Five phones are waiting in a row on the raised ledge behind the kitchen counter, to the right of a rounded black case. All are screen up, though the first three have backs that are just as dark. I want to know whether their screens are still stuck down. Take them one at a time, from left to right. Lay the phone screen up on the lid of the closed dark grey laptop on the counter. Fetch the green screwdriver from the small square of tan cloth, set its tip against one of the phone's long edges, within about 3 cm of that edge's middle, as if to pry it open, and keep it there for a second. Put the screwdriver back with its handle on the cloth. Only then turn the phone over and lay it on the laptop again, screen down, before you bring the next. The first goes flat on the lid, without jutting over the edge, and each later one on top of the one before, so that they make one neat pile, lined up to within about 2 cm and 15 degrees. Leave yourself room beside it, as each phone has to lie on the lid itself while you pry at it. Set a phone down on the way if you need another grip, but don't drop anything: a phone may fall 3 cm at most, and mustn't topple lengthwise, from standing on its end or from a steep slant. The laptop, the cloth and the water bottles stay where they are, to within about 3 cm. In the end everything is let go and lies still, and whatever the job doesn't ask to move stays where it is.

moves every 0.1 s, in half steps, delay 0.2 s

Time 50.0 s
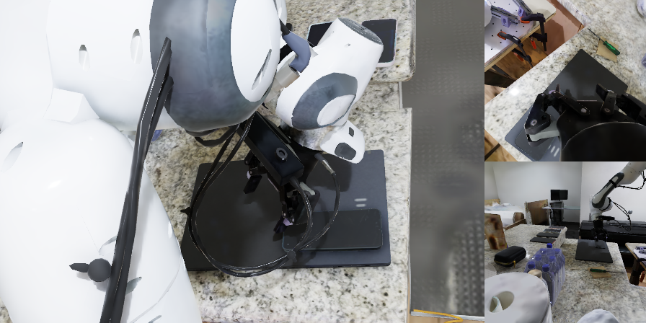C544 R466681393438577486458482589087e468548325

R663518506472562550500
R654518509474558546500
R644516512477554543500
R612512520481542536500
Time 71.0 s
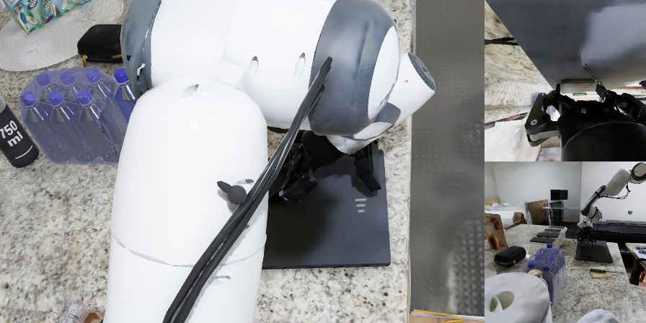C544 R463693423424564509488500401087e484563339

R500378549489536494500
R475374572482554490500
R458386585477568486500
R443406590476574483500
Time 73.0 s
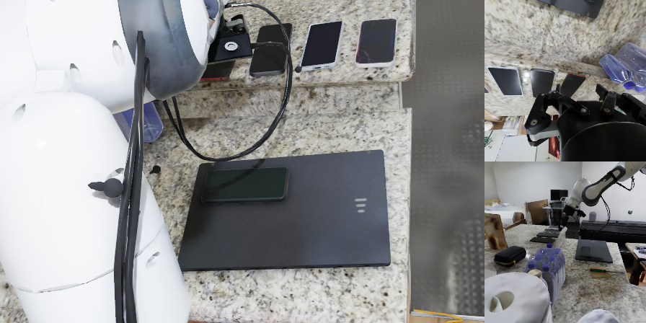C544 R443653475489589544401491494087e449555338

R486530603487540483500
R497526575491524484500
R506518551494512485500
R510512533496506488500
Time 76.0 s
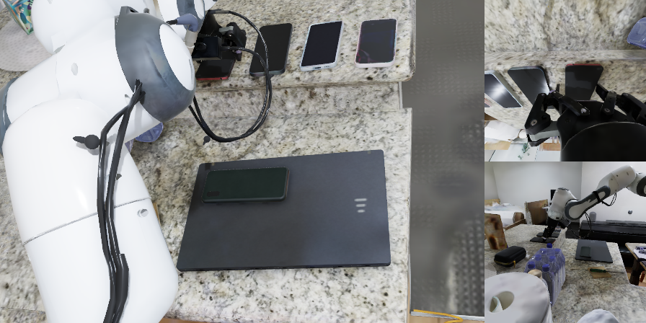C544 R442671496510593535403502524087e438581358

R493508519
R494510517
R495508513
R497506508
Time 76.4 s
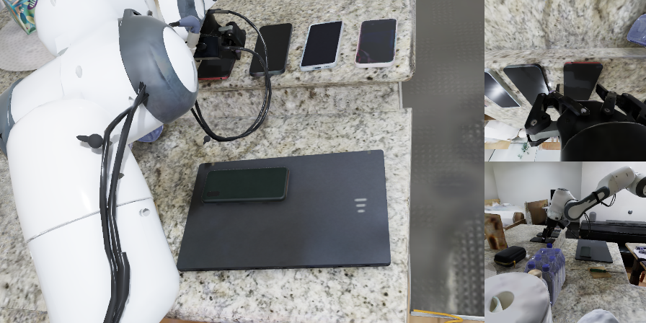C544 R442671497509593536403501524087e439582359

R499502504
hold
R499496497
R499496497
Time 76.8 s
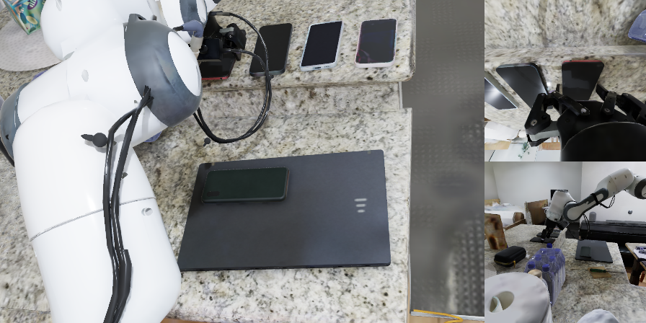C544 R441672499509593536403500524087e439584360

R499498496
R499498496
R499498496
R499498496
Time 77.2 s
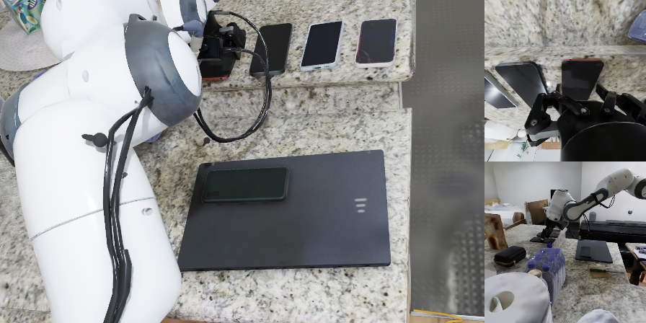C544 R441672499508593537403500523087e439584360

R499498496
R499498496
R499498496498500499460
R499498496498500499460
R499498496498500499460
R501500496498500499460
R501498496498500499460
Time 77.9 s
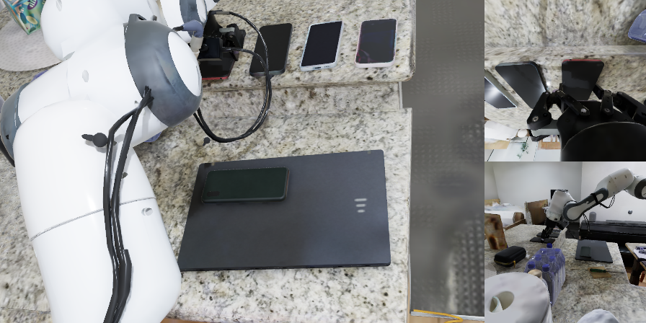C544 R441672499508593537403500523076e439584360

R501498496498500499460
R501498496
R501500496
R501500496
hold
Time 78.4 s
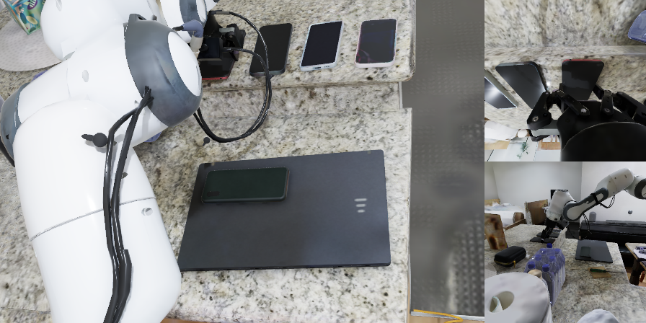C544 R441672499508593536403500523076e439584360

R500470494
R499442489
R519414456500486500490
R539394425503474499490
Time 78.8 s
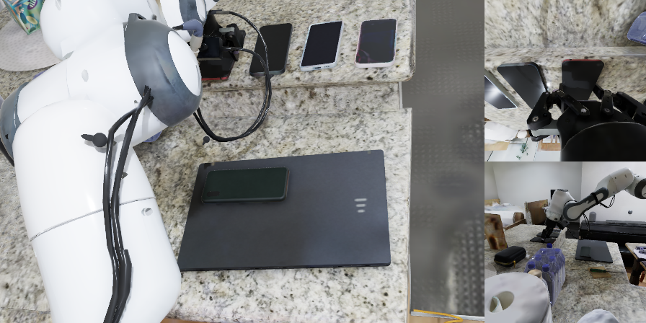C544 R441670498508593535403500523076e440581358

R571420381500456500490
R592450350501446503490
R603480330503438503490
R606498321503434503490
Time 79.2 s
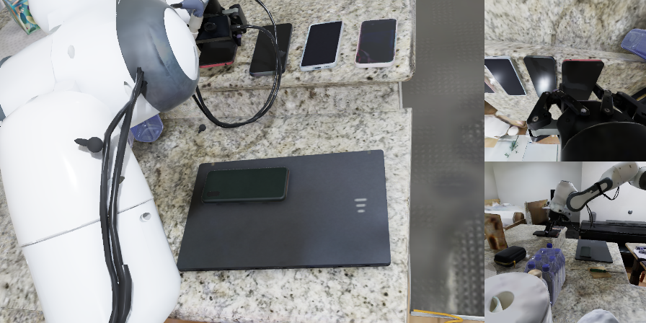C544 R447659491504593536400501509076e443571352

R603502320506434502490
R599498323506434502490
R600494327508434501490
R601492332509434499490
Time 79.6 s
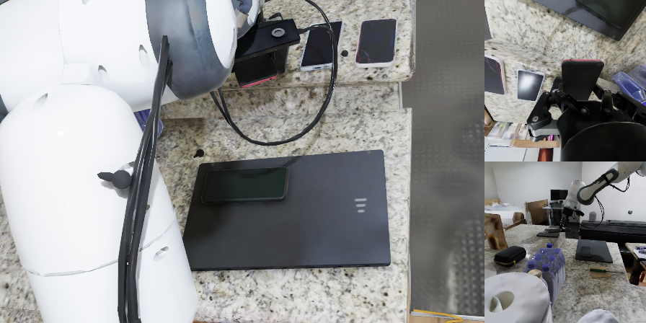C544 R464660468490594533403498475076e456555339

R602494334507434498490
R601494336507436498490
R594506338506434500490
R587516340506432500490
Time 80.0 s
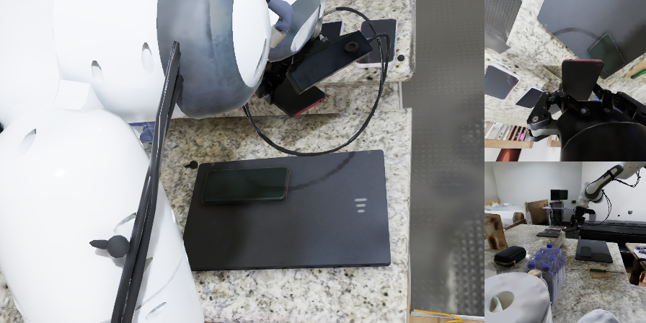C544 R481661441477593527421498439076e463547324

R567542343506430500490
R551564346506430500490
R524592358504432499490
R503610368504434499490
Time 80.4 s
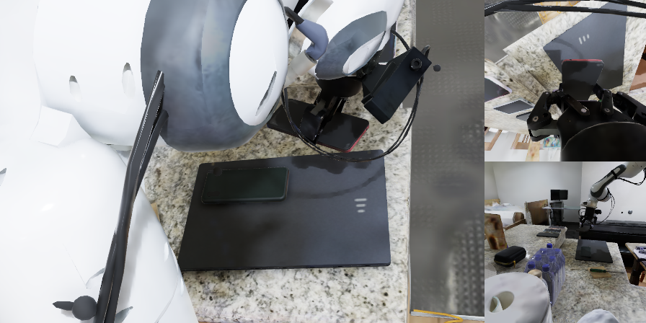C544 R492665420468593518445497417076e466544317

R492616387505442498490
R491616404505448498490
R503602442504466495490
R514586473504482495490
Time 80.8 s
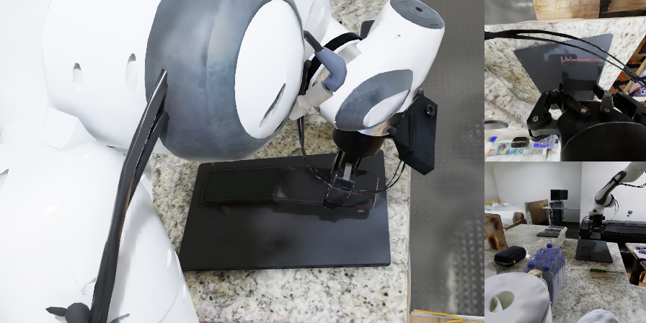C544 R490681399461592506478497403076e469544317

R522554499505494493490
R523530512506502494490
R521514518506504494490
R521504518506506496490
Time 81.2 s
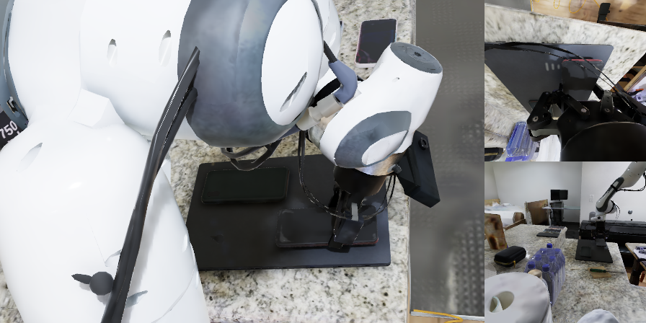C544 R489693391461592500491497400076e471546321

R519512517506506496490
R519522517506506496490
R518522515504506495490
R516520510501504496490
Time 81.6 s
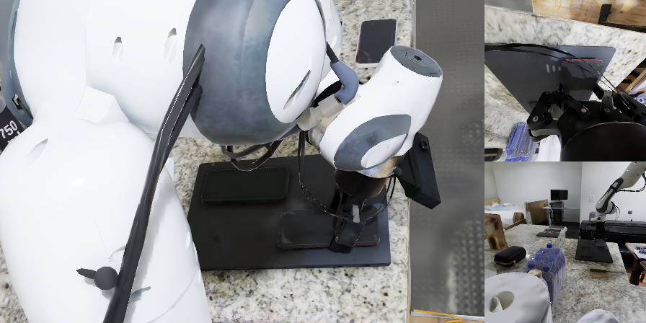C544 R490693392461592502491498400076e472547322

R514514509
R513510511
R515506512
R515506512
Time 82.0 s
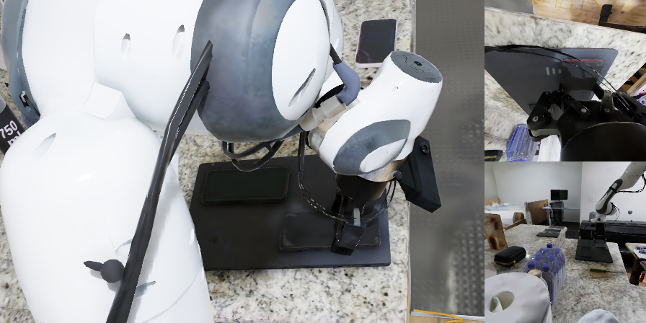C544 R490695392462592502491498400076e472547323

R513506511
R508504507
R504504506
hold
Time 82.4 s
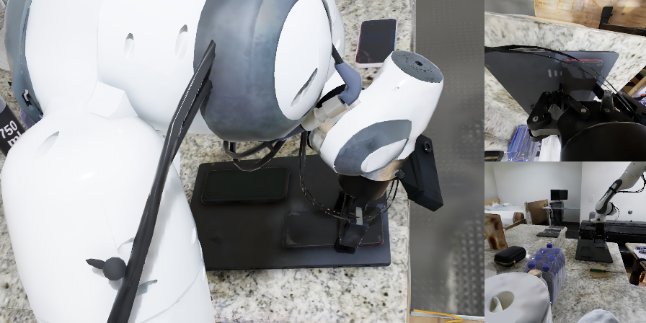C544 R491696393463593503490499401076e472548323

hold
hold
hold
hold
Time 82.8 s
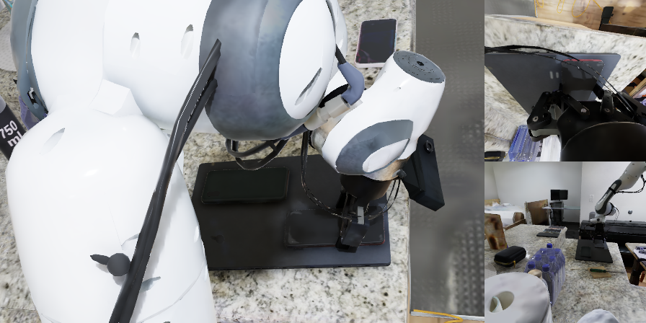C544 R492696394463593503489499401076e473548324

R498500499500502500514
R498500499500502500512
R499500497500500500512
R501500498500500500506
hold
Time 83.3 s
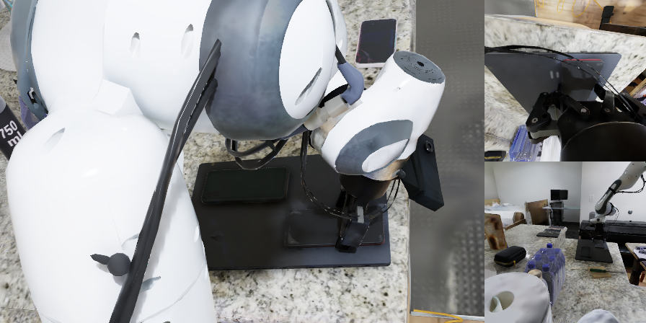C544 R492696394463593504489500401085e473548324

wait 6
R499468497
R496436499
R451414506495522496500
R405400512490542492500
R352416512483562488460
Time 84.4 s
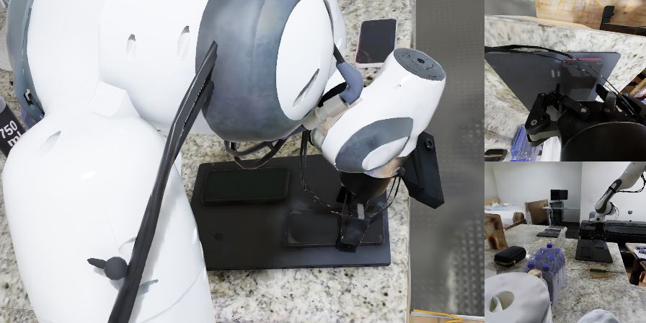C544 R491692395463593505486500401088e470546321

R316438511482572485460
R304462508481578483460
R317478504481578483469
R372486498486560487479
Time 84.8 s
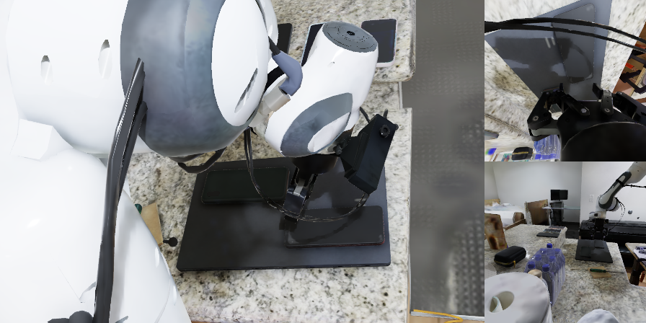C544 R472683401469595508458494409070e462542314

R389490502487558487488
R430494501491546490500
R420494506489550488500
R430496506491540490500
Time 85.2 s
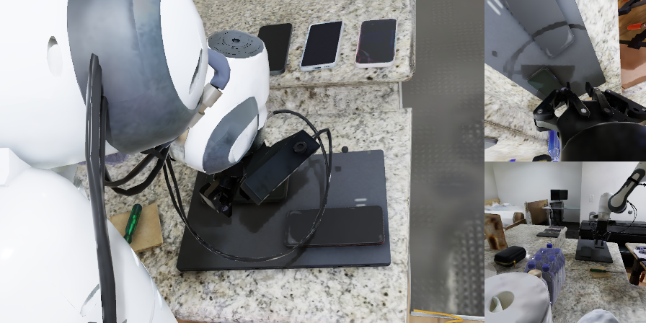C544 R448681403477597510431491428043e455540310

R410500509489546488500
R418502512491540490500
R400504518491548490500
R412506520493542491500
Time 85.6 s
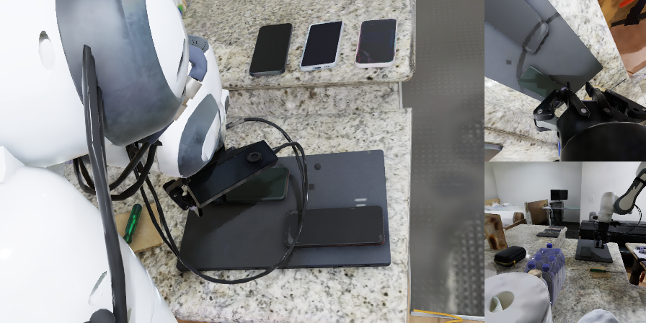C544 R437680404484598509416491446043e452540310

R396512525489548490500
R413514525490540492500
R393518528486548491500
R416518522488540492500
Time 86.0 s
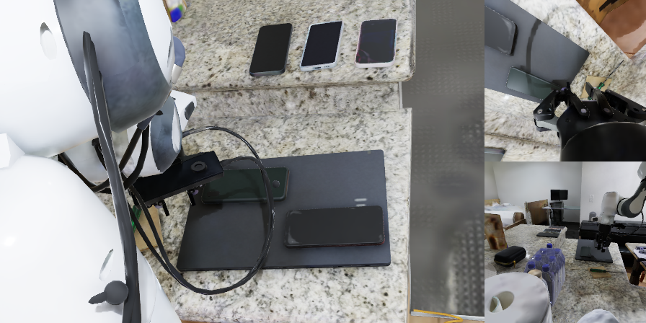C544 R422680406490599508406493467043e449541313

R400518525484548490500
R387520527483554488500
R395518527485550488500
R410518528487542487500
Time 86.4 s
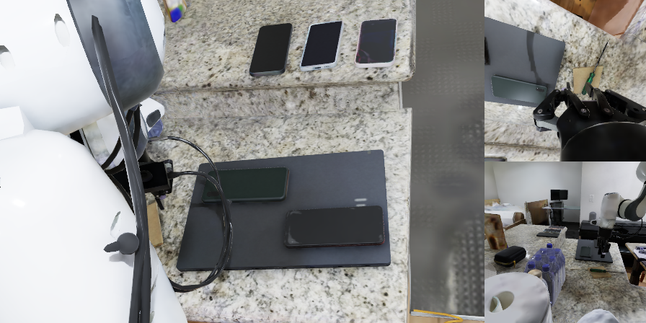C544 R407681408493600506401494489043e446544319

R452518522491526490500
R485516518493516491500
R508512513494508492500
R514510509497504490500
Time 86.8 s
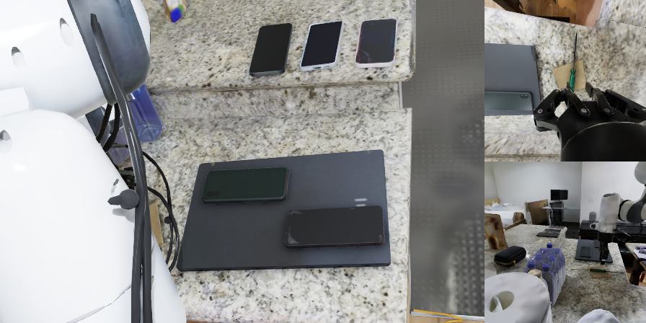C544 R393682410496600502401496509043e442547326

R513506505497502490500
R510506501497500490500
R504504499498500493500
hold
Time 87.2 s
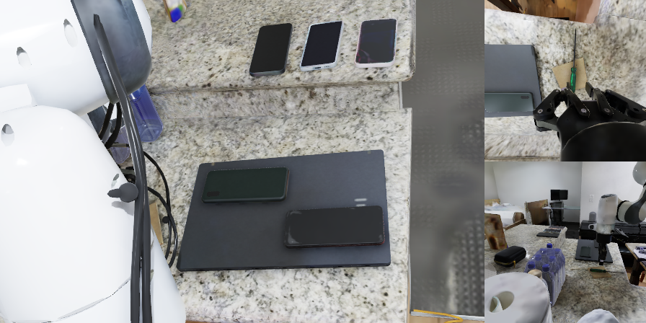C544 R394683411498600501401497512043e442548328

hold
hold
hold
hold
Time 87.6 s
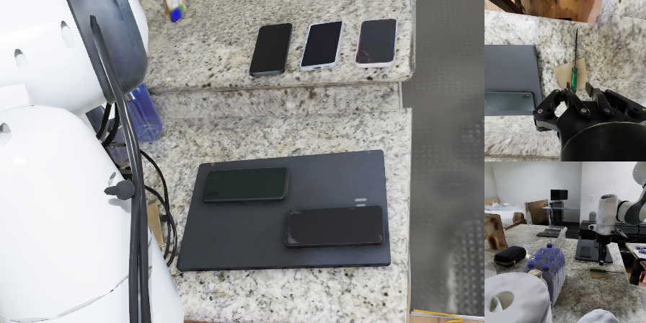C544 R394683411500600500401500512043e441549328

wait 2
R501520503
R501540504
R501562504
R497576508
R495572509
R492562510
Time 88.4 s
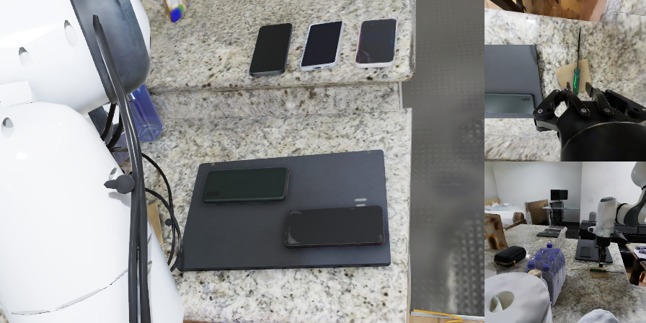C544 R395689411501600499401501512043e440551331

R492538510
R492518510
R492506510
R493498508
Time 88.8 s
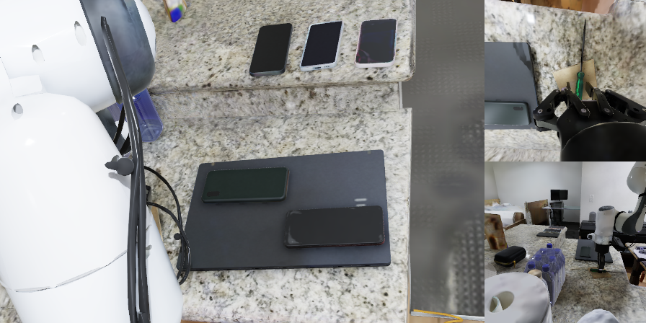C544 R395697411501600498401501512043e439554336

R493498508
R494500504
hold
hold
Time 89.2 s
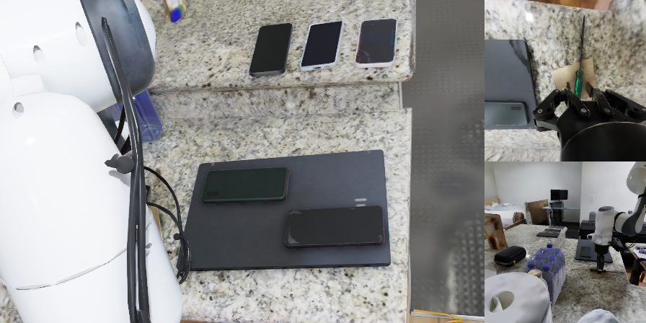C544 R394697412500600499401500512043e439555336

hold
R503502497
R503502497
R501502496
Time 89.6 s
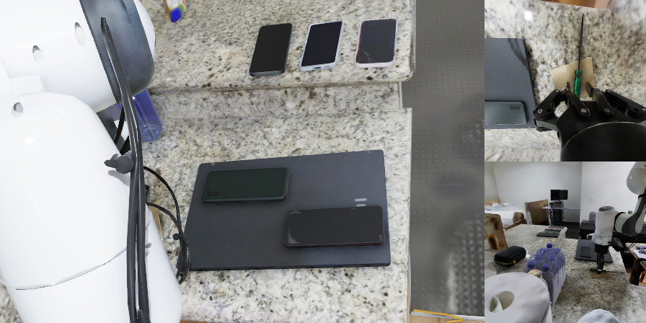C544 R394697413500600500401500512043e439555336

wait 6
R500498500500502500460
R500498500500502500460
R500498500500502500460
R500498500500500500469
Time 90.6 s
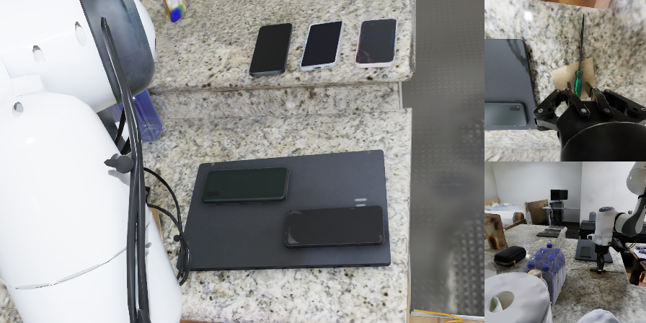C544 R394698412500600500401500512030e439555337

R500498500500500500479
R500498500500500500482
R500498500500500500482
R500498500500500500482
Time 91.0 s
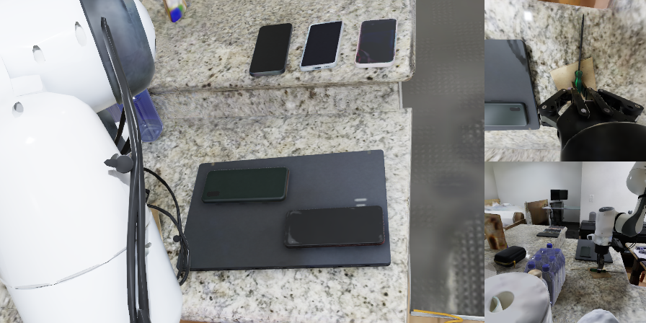C544 R394698412500600500401500513018e439555336

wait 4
R500470500
R502442501
R533408509502500501490
R563384513503500499490
R611402522506500500490
R648428526509498499490
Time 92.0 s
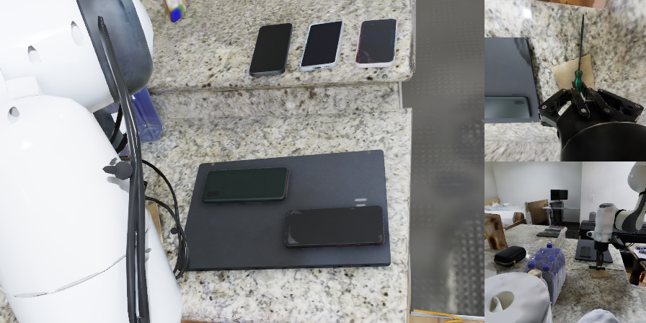C544 R396689415500600503401500513018e441552332

R670460527511498499490
R676480529511496499490
R670486534515496501490
R665486538515494501490
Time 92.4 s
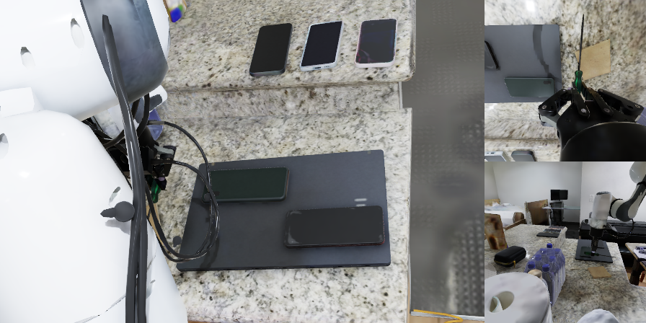C544 R416680421502600508401501514018e446547326

R660484539515494501490
R660482540515494501490
R659482542516496501490
R660482545516496501490
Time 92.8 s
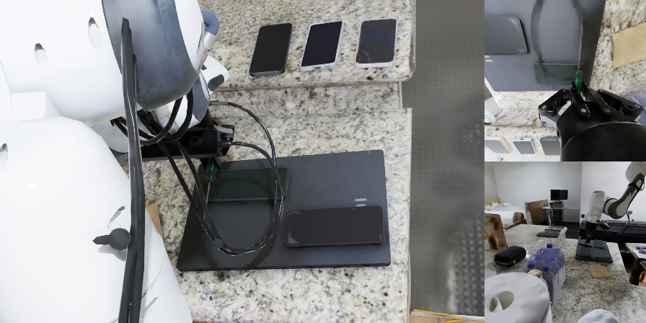C544 R445678429503599517401501513018e453546324

R662484546517496500490
R661488549517496500490
R657490554517494500490
R653496559515494501490
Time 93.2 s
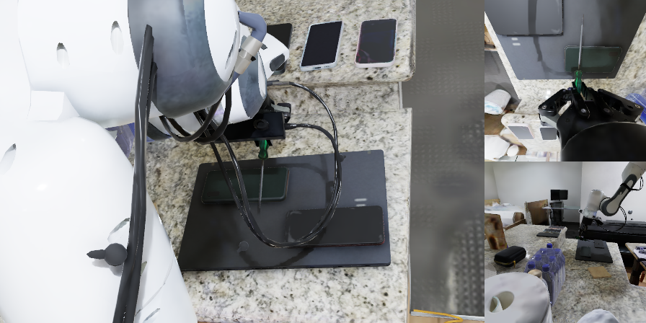C544 R467675434504597525401501514018e459546324

R623520549513494500490
R591544538510496501490
R545562522506496502490
R514568513503496503490
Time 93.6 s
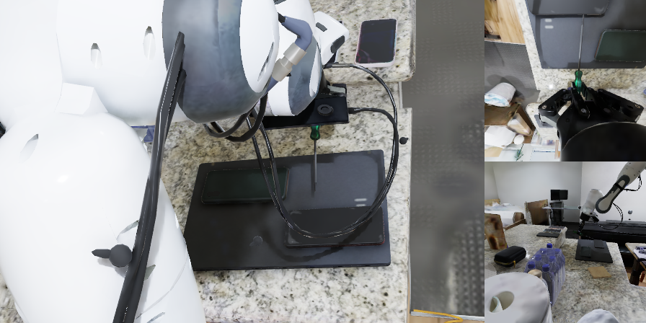C544 R492674438506595532401502513018e465548326

R499550515502496505490
R497530516502496505490
R501514515
R506504515
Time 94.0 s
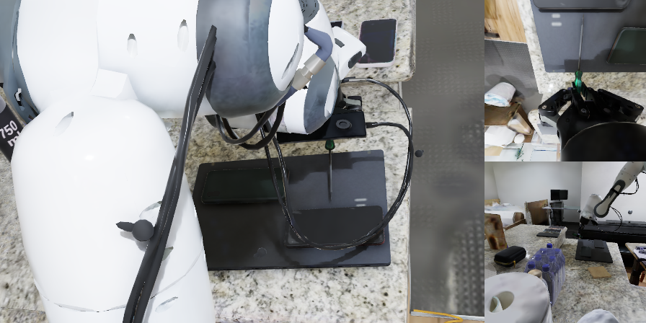C544 R493681438505594533401501513018e468550330

R506504515
R504504514
R504506512
R503508510
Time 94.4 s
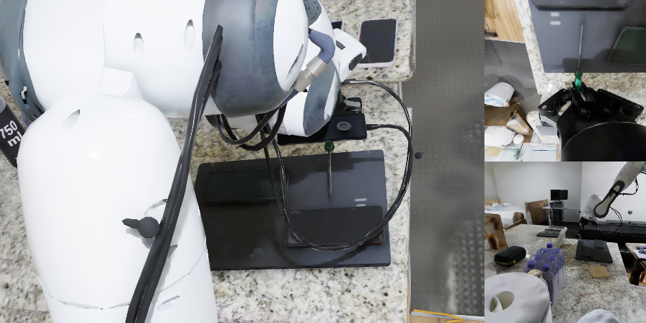C544 R493681439504594533401500512018e468551331

R502506505
R499504502
hold
hold
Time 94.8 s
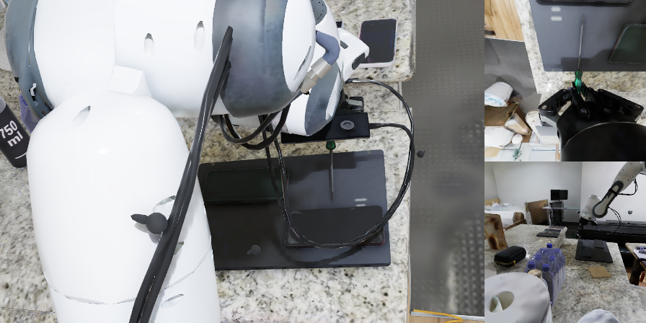C544 R494682440503594534401499511018e469552332

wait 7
R501502490
R503504486
R503506480
R503506480
R502506477
R502502475
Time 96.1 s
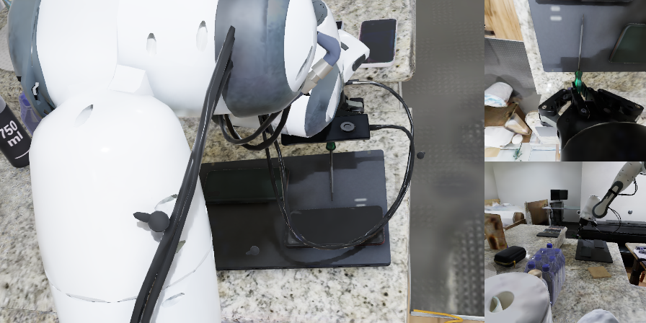C544 R494683440503594534401499512018e470552332

R500500475
R498498474
R498496476
R496494480
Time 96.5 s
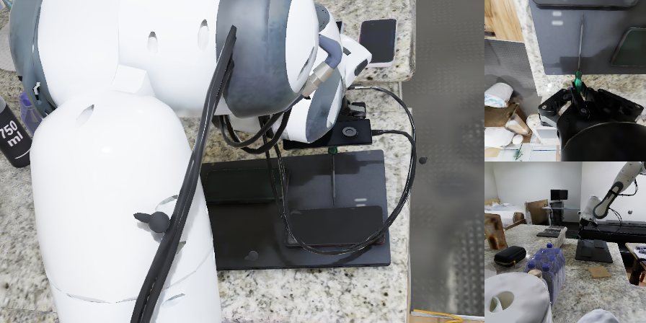C544 R494684438503594534401499512018e470552332

R497494484
R496494486
R498494487
R498494487
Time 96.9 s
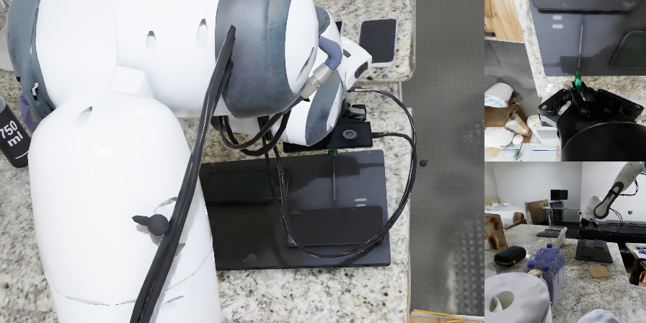C544 R494684437503594534401499512018e470552331

R499496491
R499496496
hold
hold
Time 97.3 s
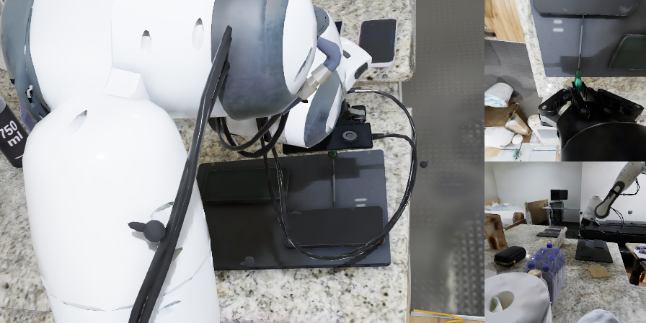C544 R494683436503594534401499511018e470551330

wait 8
R500504500
hold
R501504498
hold
hold
R499502497
hold
hold
hold
hold
R501500498
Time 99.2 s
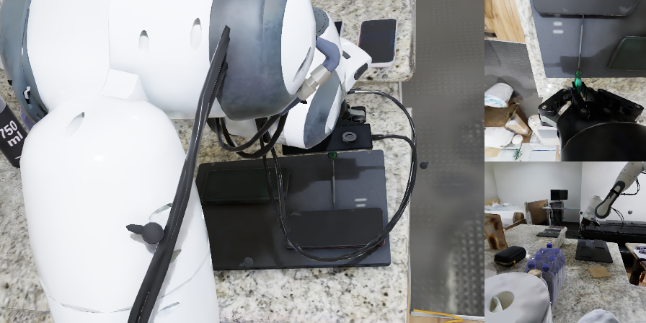C544 R494683435503594534401499511018e469550329

hold
R499474508
R499448521501502498490
R452442511496502499490
R403440498489502501490
R359456479485502501490
R337472463483502500490
R334486449482504498490
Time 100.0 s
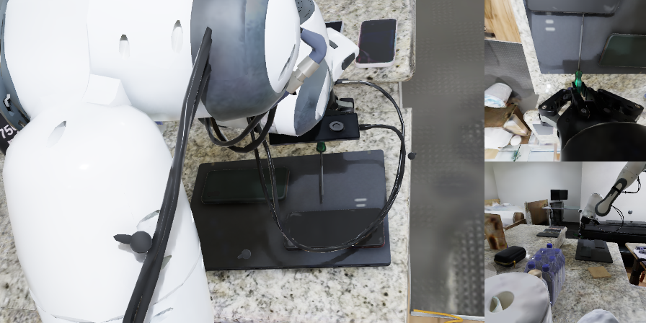C544 R486678436502595532401498511018e466548327

R341494441482504498490
R345498440482504496490
R348500443482504496490
R349502446482506496490
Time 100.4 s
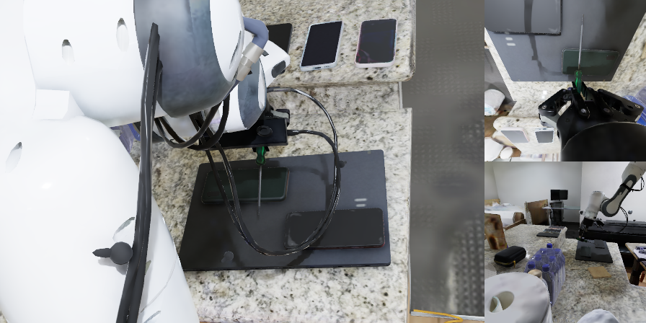C544 R459677431500597523400497510018e458546324

R346502449484506497490
R346506451484504497490
R344506455484504497490
R345510459484504497490
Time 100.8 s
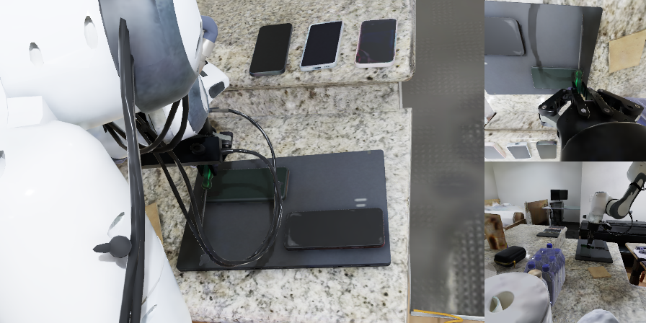C544 R434680423499599514401497510018e451545323

R343512465484504497490
R350532474484504497490
R359552481484504497490
R404576496489506496490
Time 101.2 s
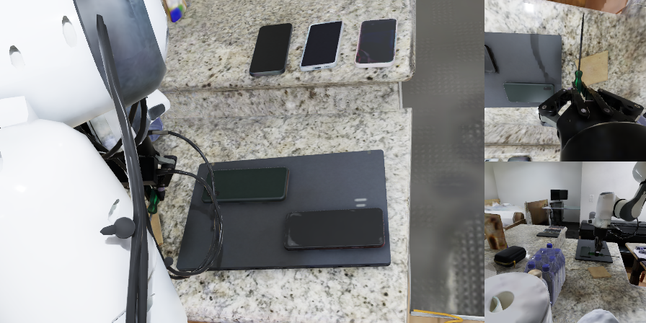C544 R409681413498600506400498509018e446546323

R448594510493506495490
R483586519498506495490
R499572527501504496490
R503544528504504495490
